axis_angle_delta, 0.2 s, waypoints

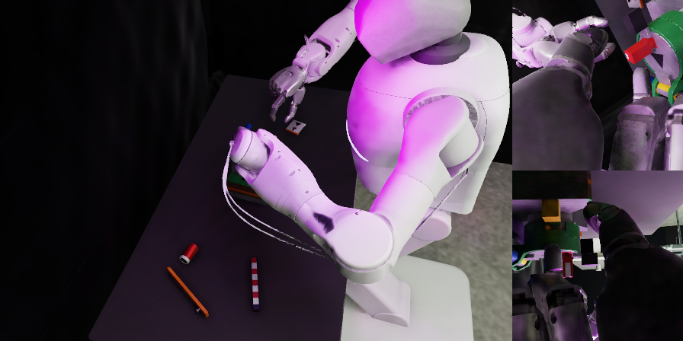R 380 -99 182, 18 46 -87, -74 -52 -43, 37, tips -51 -70 201, -48 -116 200, -28 -77 98, -6 -78 91, 12 -85 82. L 390 73 236, -42 -65 -63, 90 -21 -38, 38, tips -50 73 197, -48 120 197, -26 79 99, -6 81 93, 13 87 83. Camera 227 890 994, 16 -67 -72, -97 -22 0

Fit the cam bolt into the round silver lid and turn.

right position: 0.0 0.0 0.0; rotation: -0.84 -0.47 0.26 0.1; gripper: 4.0; thumb: 0.0 0.0 0.0; index: 0.0 0.0 0.0
left position: 0.2 -2.7 1.7; rotation: 0.65 -0.67 -0.34 17.6; gripper: 4.0; thumb: 0.0 0.0 0.0; index: 0.0 -0.1 0.0
